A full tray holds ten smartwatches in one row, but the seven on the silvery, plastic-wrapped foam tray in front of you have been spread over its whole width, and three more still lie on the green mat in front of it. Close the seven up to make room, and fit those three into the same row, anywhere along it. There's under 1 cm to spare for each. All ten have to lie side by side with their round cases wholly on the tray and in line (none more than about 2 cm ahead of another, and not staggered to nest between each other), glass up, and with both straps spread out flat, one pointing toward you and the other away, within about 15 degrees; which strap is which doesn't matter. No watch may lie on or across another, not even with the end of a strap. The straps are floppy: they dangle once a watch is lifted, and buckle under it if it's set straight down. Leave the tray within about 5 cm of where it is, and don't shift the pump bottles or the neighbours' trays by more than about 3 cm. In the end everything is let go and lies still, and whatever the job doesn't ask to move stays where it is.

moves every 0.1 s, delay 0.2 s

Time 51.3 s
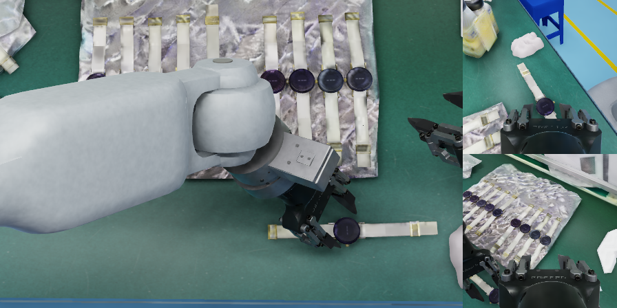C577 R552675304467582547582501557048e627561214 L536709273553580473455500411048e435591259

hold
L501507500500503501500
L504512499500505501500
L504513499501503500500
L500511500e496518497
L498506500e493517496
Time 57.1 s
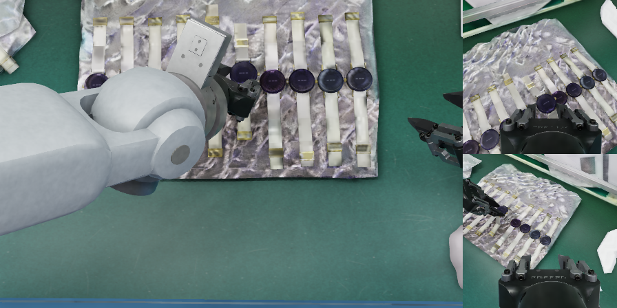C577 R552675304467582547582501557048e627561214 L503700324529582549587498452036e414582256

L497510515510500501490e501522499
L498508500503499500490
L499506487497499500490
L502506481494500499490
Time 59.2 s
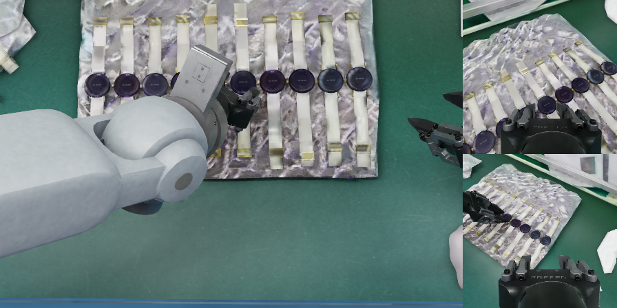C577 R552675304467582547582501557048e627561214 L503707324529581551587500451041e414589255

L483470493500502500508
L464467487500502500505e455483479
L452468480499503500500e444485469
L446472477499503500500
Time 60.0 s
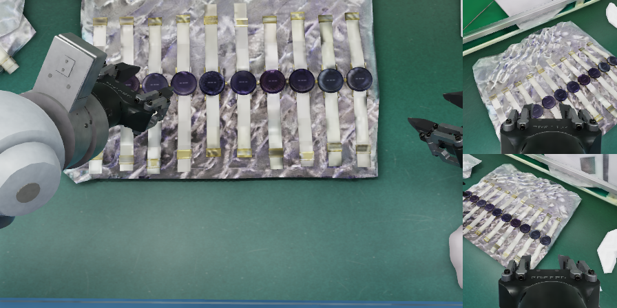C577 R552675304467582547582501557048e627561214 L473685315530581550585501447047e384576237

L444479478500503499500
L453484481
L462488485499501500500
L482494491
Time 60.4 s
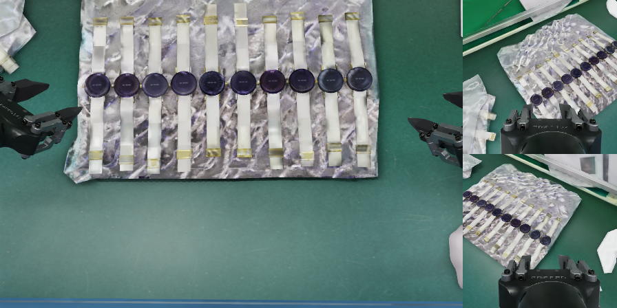C577 R552675304467582547582501557048e627561214 L448677307532581548582501443047e367573216

L495498498
L501500498
L501500498
hold
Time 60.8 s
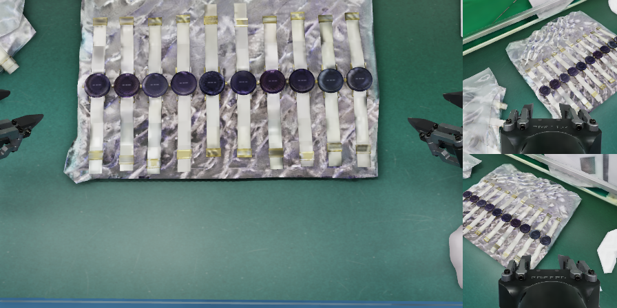C577 R552675304467582547582501557048e627561214 L441675305533582547582500443047e362573207

hold
hold
hold
hold
hold
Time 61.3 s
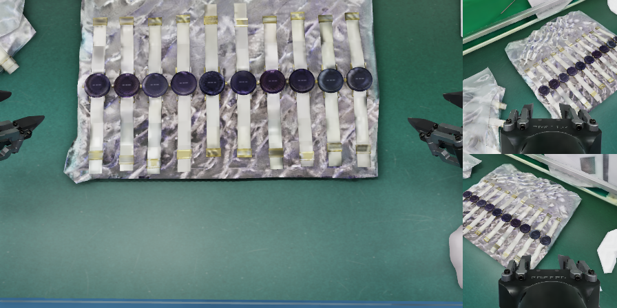C577 R552675304467582547582501557048e627561214 L441675304533582547582500442047e362573207

hold
hold
hold
hold
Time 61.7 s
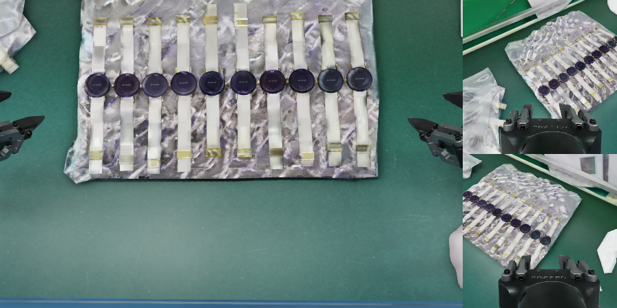C577 R552675304467582547582501557048e627561214 L441675304533582547582500442047e362573207

hold
hold
hold
hold
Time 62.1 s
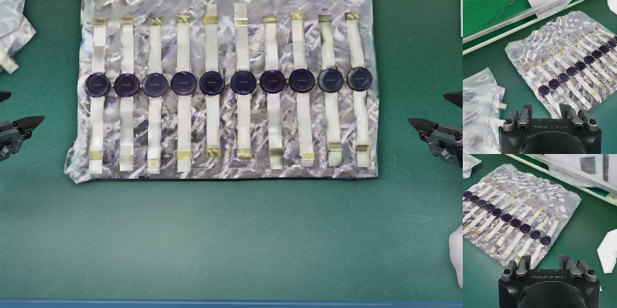C577 R552675304467582547582501557048e627561214 L441675304533582547582500442047e362573207

done
